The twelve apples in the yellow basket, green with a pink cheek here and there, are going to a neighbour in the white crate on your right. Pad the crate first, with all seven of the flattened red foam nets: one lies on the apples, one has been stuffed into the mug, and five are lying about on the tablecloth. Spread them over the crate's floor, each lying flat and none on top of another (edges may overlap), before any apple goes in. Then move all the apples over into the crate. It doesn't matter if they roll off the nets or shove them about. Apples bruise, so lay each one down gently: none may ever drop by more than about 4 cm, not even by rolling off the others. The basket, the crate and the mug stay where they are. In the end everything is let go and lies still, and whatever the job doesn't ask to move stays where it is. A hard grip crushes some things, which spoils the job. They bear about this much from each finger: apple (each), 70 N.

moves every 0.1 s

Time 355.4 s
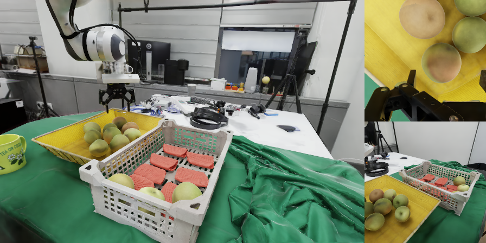C519 R433563443500600501412501453086e436447333

R497510505
R499509503
R500508501
R500507500
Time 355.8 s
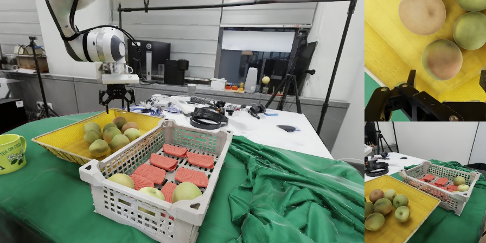C519 R432563444500600501412501453086e435449334

R500507499
R500507499
R500506499
R499505500
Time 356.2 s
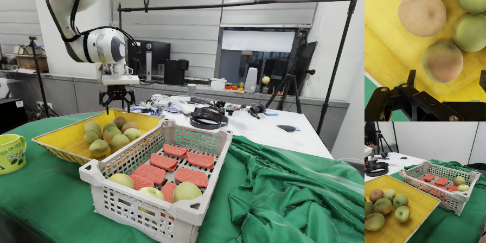C519 R433565444500600499412500453086e435450335

R499502500
hold
hold
hold
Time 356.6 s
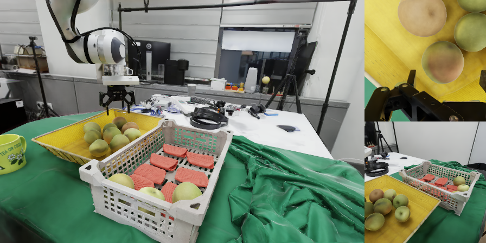C519 R433565444501600499412500453086e435451335

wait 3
R500508499
R500517498
R500524499
R499527500
R499525503
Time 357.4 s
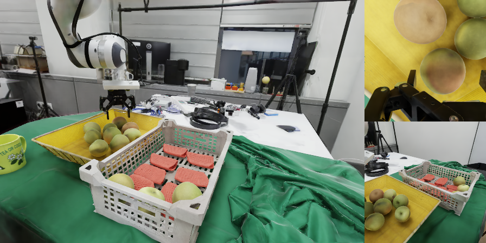C519 R433571442500600497411499454086e435453336

R499519506503500501500
R499514507504500501500
R499512508504500501500
R499511507503500500500
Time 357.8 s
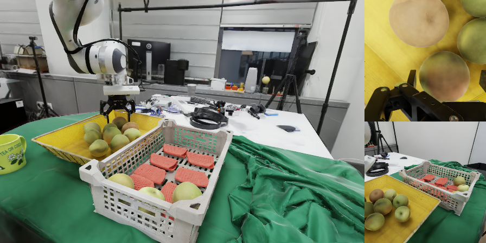C519 R433575442500600497411499454086e435456337

R499512506
R499512507
R499512507503500500500
R499509507503500500500
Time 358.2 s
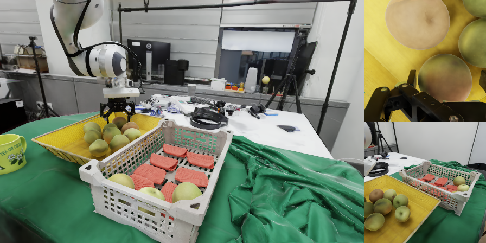C519 R433578442500600497411499454086e435457337

R500506507503500500500
R500503507503500500500
R500502507503500500500
R500502507503500500500
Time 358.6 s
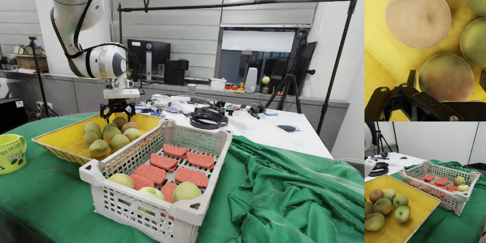C519 R433578443500600498411499454086e435458338

R500503505
R500503503
R500502502
hold
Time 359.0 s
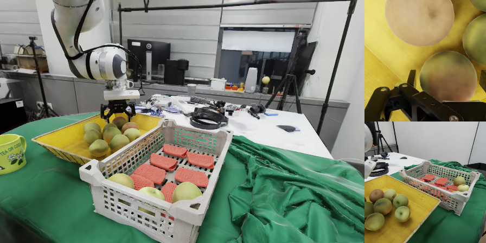C519 R432579444500600500411499454086e435458338

hold
hold
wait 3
R500500499500500500460
R500500499500500500460
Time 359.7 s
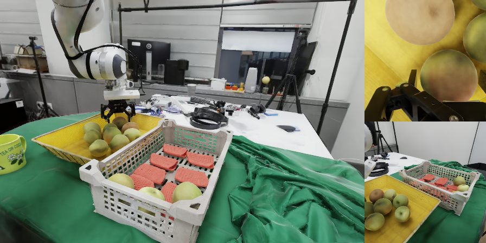C519 R432579444500600500411500454079e435458338

R500500499500500500460
R500500499500500500460
R499500498500500500460
R499500498500500500460
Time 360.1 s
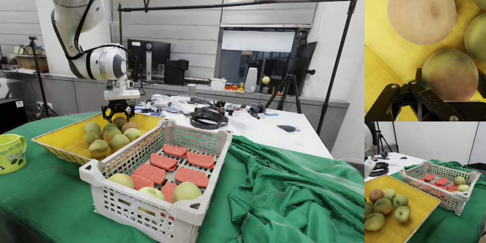C519 R433579444500600500411500454070e435458338

R499500498500500500460
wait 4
R499487498
R499474498
R505454487500504500490
R512436476499508500490
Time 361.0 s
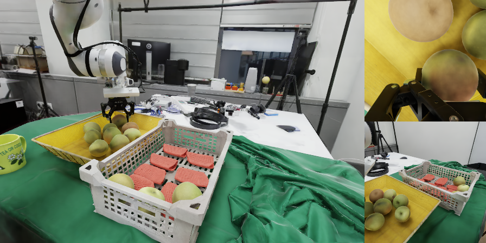C519 R433575445500600501410501456070e435455336

R521428459499512501490
R519442461498510501490
R522445451497511502490
R520456449497511502490
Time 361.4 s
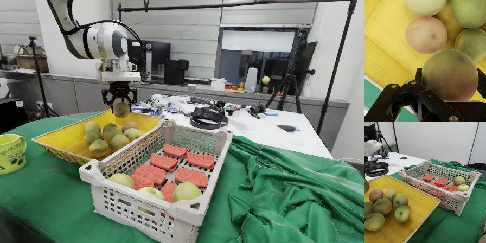C519 R438560438501600502407502464070e436442330

R519462447498512502490
R519465447498512502490
R514471459499509502490
R515475460500509502490
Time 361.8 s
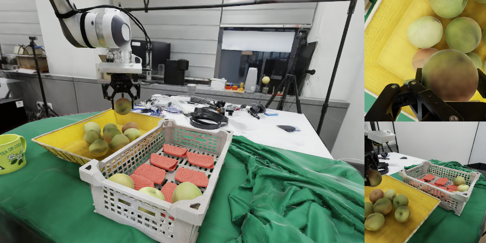C519 R445551424501600499403501475070e438429320

R516477460501509502490
R519478456501510502490
R516480463501508501490
R517482462501508501490
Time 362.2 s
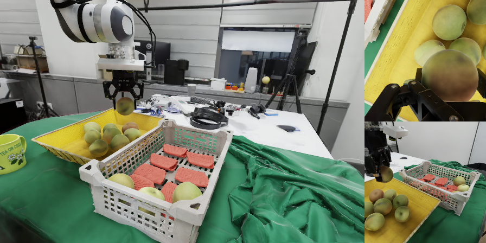C519 R451548414501600498401501484070e438423312

R517484461502508501490
R519486457502509502490
R515487465502508502490
R517487463502508501490
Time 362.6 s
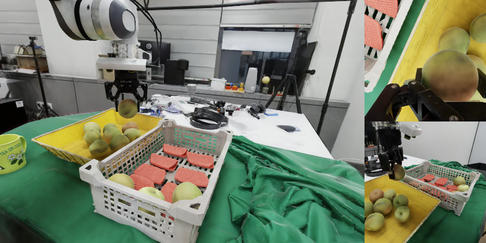C519 R456548403501600498400501492070e438417305

R517487463502508501490
R519488459502509501490
R515488467502507501490
R516488466502507501490
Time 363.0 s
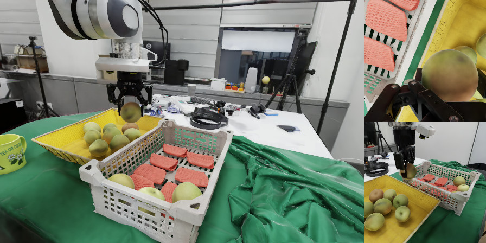C519 R462548392501600498400501500070e437414299

R517489465502508501490
R519490461502509501490
R516490468502507501490
R516492468502507501490
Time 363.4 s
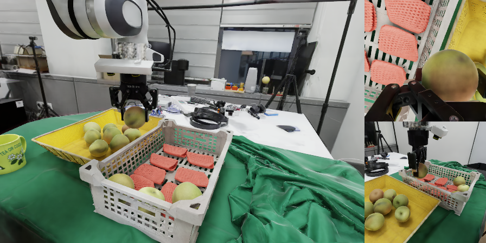C519 R468548381501600498400501508070e437411293

R516495467502508501490
R519498464502509501490
R516497471502507501490
R516500471503507501490
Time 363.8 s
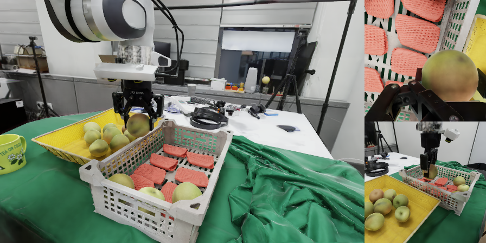C519 R473551370501600498401501516070e437409289

R517503471503508501490
R517505471503508501490
R519509469502509501490
R519513469502509501490
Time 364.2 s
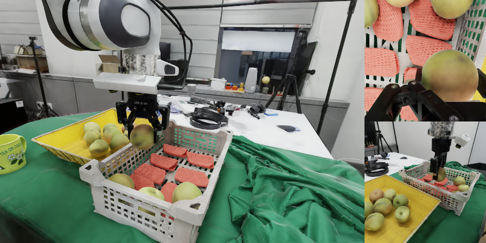C519 R478555360500600498403501525070e438409288

R516510477502507500490
R515515479502508500490
R515519481502508500490
R514520484502508501490
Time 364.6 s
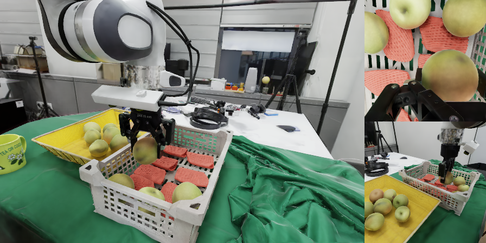C519 R482561351500600499405501533070e440409287

R513522488502506501490
R511521492501505501490
R509518496501503500490
R507516499
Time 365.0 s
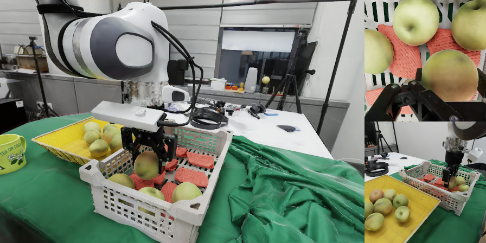C519 R484568346500600499407501537070e444411291

R505513501
R504511502
R504509502
R505507503
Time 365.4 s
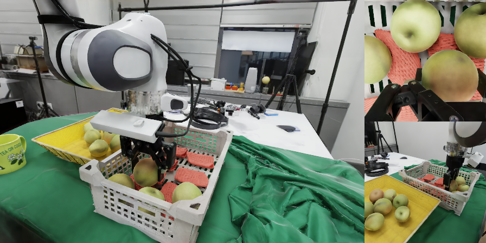C519 R483571345500600499407501538070e445413293

R505507504
R506507504
R506506504
R506505504
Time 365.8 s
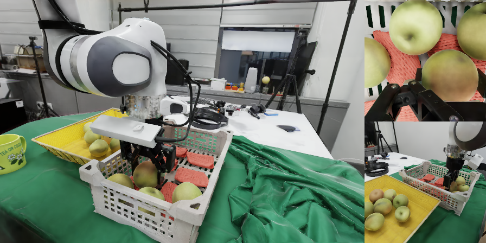C519 R483573345501600499407501538070e446414294

R505503505
R505502504
R505501504
R505501504
R505501504
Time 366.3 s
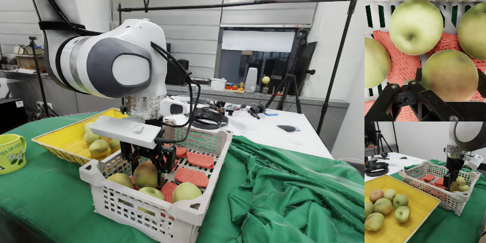C519 R483574345501600499408501538070e447414295

R505501504
R505501504
R504501504
R502500504
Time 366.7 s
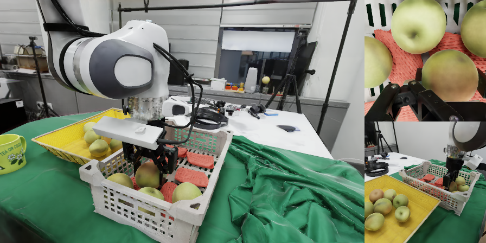C519 R485574346500600500408501539070e447414295

R501500503
R499499502
R498499501
R498499500
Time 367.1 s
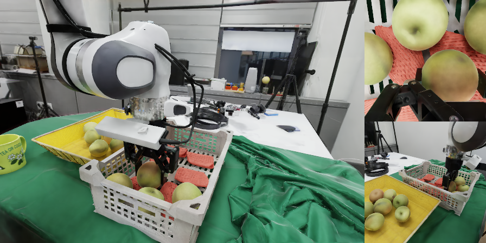C519 R485574346500600500407500538070e448415296

R498499499
R498499499
R498499499
R499499499
R499499498
R499499498
R499499498500500501514
R499499499500500501511
R500499499500500500511
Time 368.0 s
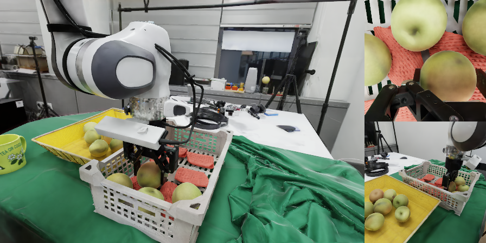C519 R485574346499600500408500538078e448415296

R500498499500500500507
hold
hold
hold
